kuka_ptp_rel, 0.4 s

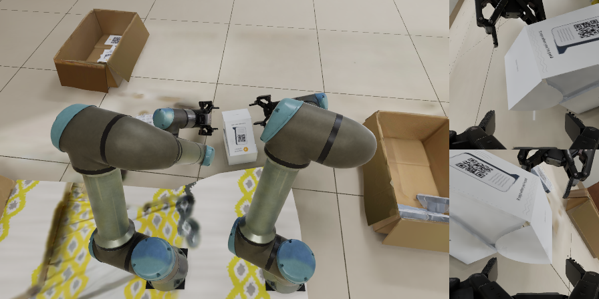R joints 64 -64 106 -117 -32 12, 636 -117 120, 24 83 -51, 59 29 75, 84. L joints 72 -67 125 -197 -114 -103, 599 47 132, 52 -59 -62, -76 2 -65, 86. Camera -126 -11 1005, 54 2 -84, 2 -100 -1

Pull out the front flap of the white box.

R: PTP_REL {A1 0.35, A2 3.45, A3 -6.23, A4 15.46, A5 1.37, A6 -17.94}
R: GRIP(87.1)
L: PTP_REL {A1 -0.80, A2 -6.15, A3 -0.88, A4 11.47, A5 2.11, A6 -0.88}
L: GRIP(87.6)
